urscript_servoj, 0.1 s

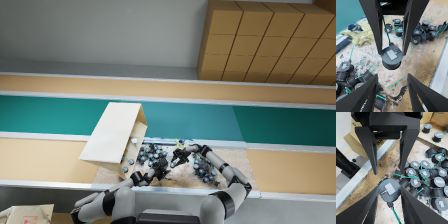R joints -43 40 -55 -83 17 -17 -79, 400 -35 146, -41 66 -62, 84 54 2, 35. L joints -3 60 -40 -140 29 28 -4, 371 6 130, 48 -70 -53, -82 -57 0, 46. Camera -71 9 1165, 68 1 -74, 4 -100 2
servoj([-0.7532, 0.6976, -0.9577, -1.4535, 0.3025, -0.2973, -1.3770]) # right
rq_move(156) # right
servoj([-0.0455, 1.0472, -0.6932, -2.4383, 0.5040, 0.4850, -0.0648]) # left
rq_move(125) # left

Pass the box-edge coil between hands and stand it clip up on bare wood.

servoj([-0.7120, 0.8114, -0.9884, -1.4999, 0.3109, -0.3346, -1.3089]) # right
rq_move(254) # right
servoj([-0.0436, 1.1465, -0.7276, -2.4458, 0.5872, 0.4315, 0.0559]) # left
rq_move(122) # left
